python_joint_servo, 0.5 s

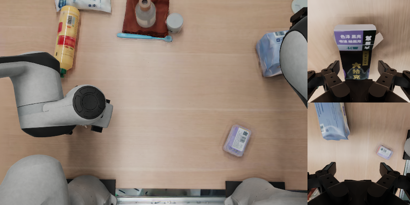R joints 0 -40 0 -153 1 113 44, 335 -244 308, 0 1 -100, -100 -2 0, 85. L joints -79 -22 93 -171 97 137 -20, 262 308 28, 9 40 -91, -97 22 0, 75. Camera 121 37 900, 19 2 -98, 1 -100 -1
right.servo_j([0.004, -0.692, 0.003, -2.670, 0.017, 1.976, 0.768])
right.gripper.move(0.085)
left.servo_j([-1.370, -0.376, 1.624, -2.989, 1.698, 2.395, -0.344])
left.gripper.move(0.075)

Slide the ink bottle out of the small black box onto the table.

left.servo_j([-1.430, -0.378, 1.695, -2.979, 1.736, 2.396, -0.371])
left.gripper.move(0.048)
